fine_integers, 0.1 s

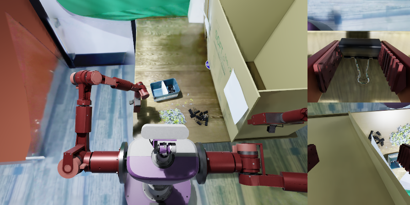R 186 -472 443, 31 5 -95, -2 100 5, 92. L 489 171 19, -1 14 -99, 100 3 0, 40. Camera -181 38 1262, 50 0 -87, 0 -100 0
18581,-47232,44261,-222,28209,741,9200,48928,17072,1865,-21118,-21769,-1505,3981

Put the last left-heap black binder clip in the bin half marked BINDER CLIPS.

18582,-47231,44264,-220,28209,739,9200,49047,17025,2716,-21115,-21793,-1516,1752
